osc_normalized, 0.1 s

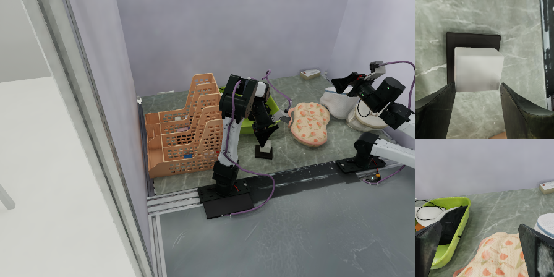R 210 -252 301, 98 10 19, 15 -96 -22, 89. L 175 81 64, -34 -34 -87, -93 27 26, 52. Camera -667 522 923, 72 -17 -67, -23 -97 -1

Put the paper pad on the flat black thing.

[0.000, 0.000, 0.000, 0.000, 0.000, 0.000, -1.00, -0.001, -0.001, -0.018, 0.000, 0.000, 0.000, 0.16]
